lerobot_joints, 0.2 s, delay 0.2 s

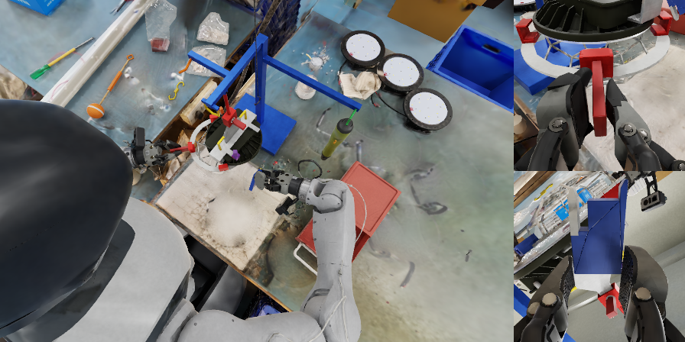R joints -29 -44 22 -75 -157 56 -57, 395 -82 186, -21 94 -29, -82 -1 58, 39. L joints 120 -61 -94 -106 79 -37 31, 313 211 154, 72 -69 3, -69 -72 1, 10. Camera 190 -218 992, 25 18 -95, 58 -81 0
{"right_j1.pos": -29.3, "right_j2.pos": -43.9, "right_j3.pos": 21.6, "right_j4.pos": -75.0, "right_j5.pos": -156.9, "right_j6.pos": 56.3, "right_j7.pos": -56.8, "right_grip.pos": 32, "left_j1.pos": 119.9, "left_j2.pos": -60.7, "left_j3.pos": -94.3, "left_j4.pos": -106.4, "left_j5.pos": 78.8, "left_j6.pos": -36.6, "left_j7.pos": 30.7, "left_grip.pos": 8}

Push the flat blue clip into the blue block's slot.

{"right_j1.pos": -29.3, "right_j2.pos": -43.9, "right_j3.pos": 21.6, "right_j4.pos": -75.0, "right_j5.pos": -156.9, "right_j6.pos": 56.3, "right_j7.pos": -56.8, "right_grip.pos": 0, "left_j1.pos": 115.9, "left_j2.pos": -61.3, "left_j3.pos": -91.2, "left_j4.pos": -106.1, "left_j5.pos": 77.9, "left_j6.pos": -35.4, "left_j7.pos": 27.1, "left_grip.pos": 0}
